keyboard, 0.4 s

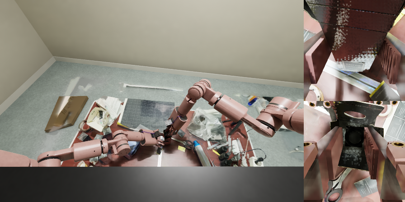R 89 714 317, -25 97 -8, -27 1 96, 21. L 77 798 313, 72 66 22, 29 0 -96, 42. Base. Camera 868, -1 79 61, 100 1 0

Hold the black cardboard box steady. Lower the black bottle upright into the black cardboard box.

R> d19 r75 w5 z16 L> z29
